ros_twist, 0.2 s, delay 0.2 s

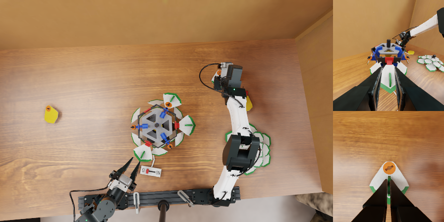R 556 -320 25, 50 -1 -86, -3 -100 0, 5. L 191 85 242, 83 -54 -15, -55 -84 1, 26. Camera 271 -28 1115, 12 -2 -99, -4 -100 1

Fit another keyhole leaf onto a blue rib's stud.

right_twist: {linear: {x: -0.037, y: 0.045, z: 0.159}, angular: {x: -0.02, y: 0.01, z: 0.23}}
right_gripper: {position: 0.000}
left_twist: {linear: {x: 0.120, y: 0.001, z: 0.079}, angular: {x: 0.46, y: 0.32, z: -0.61}}
left_gripper: {position: 0.032}
